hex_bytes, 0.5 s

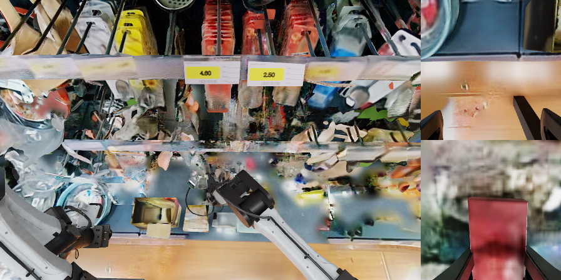R 14 1115 313, 0 97 26, 100 0 -1, 35. L -398 896 131, 1 97 25, 100 -1 -1, 76. Camera 1131, -2 88 48, 100 2 0

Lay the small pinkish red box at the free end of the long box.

8B98C348287B825656FFF80080080080080080039D
